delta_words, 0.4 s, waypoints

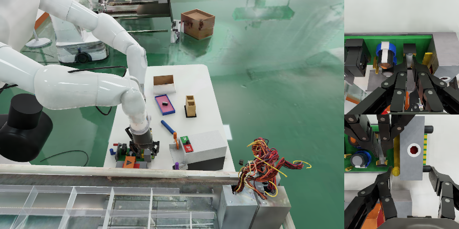R -114 838 725, 4 97 26, 100 -3 -4, 54. L -156 849 761, 0 85 -53, 100 -1 -2, 8. Camera 876, -1 64 77, 100 1 0

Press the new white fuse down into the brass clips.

R right 0 close 12 L down 3 away 2 open 11
